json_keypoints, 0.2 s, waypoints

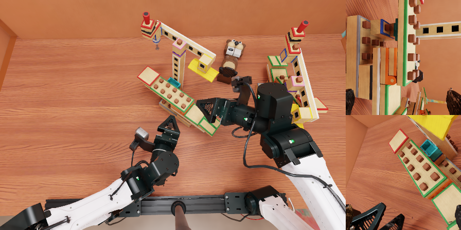R 288 -82 255, 54 67 -50, 27 -71 -65, 90. L 253 42 151, 92 -22 -31, 27 -20 94, 90. Camera 60 34 796, 34 -1 -94, -3 -100 0
{"right": {"points": [222.4, -162.5, 315.6, 272.9, -42.8, 291.5, 302.6, -120.9, 219.3]}, "left": {"points": [142.2, 68.7, 188.2, 268.0, 31.2, 202.3, 238.3, 53.5, 99.0]}}

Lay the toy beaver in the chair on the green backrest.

{"right": {"points": [245.9, -170.7, 333.6, 302.5, -57.8, 294.7, 333.1, -147.1, 237.2]}, "left": {"points": [142.3, 68.8, 188.2, 268.1, 31.2, 202.6, 238.2, 53.7, 98.5]}}
